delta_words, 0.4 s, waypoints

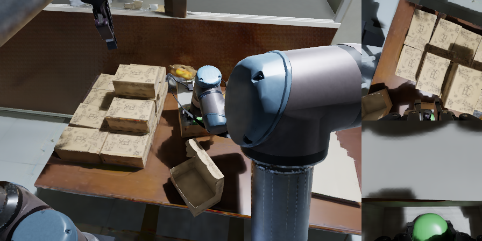R 58 747 666, -6 96 27, 99 3 13, 45. L -184 340 587, 7 100 1, -19 0 98, 20. Camera 764, -1 74 67, 100 1 0

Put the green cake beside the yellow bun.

R right 16 up 94 near 16 close 1 L right 0 close 1
